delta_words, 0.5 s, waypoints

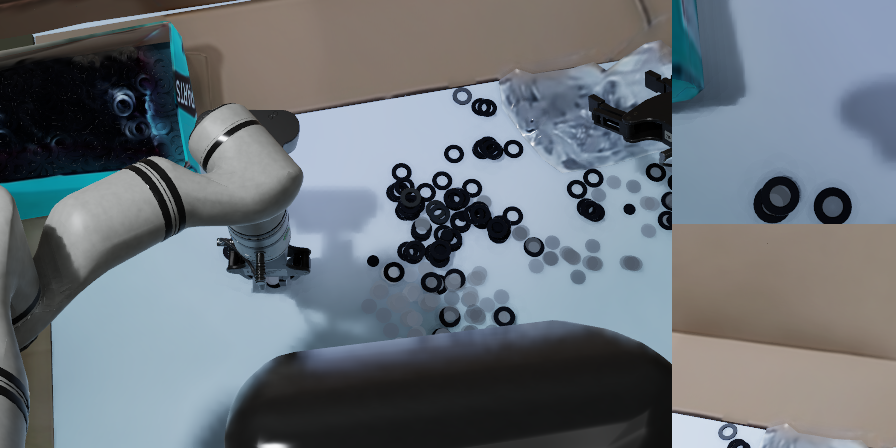R 309 786 430, -35 60 72, 91 2 42, 63. L -72 913 268, 0 100 0, 100 0 -2, 16. Camera 928, 0 94 34, 100 0 0

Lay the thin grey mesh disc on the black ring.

L right 2 up 1 away 1 tipaway 0 open 13
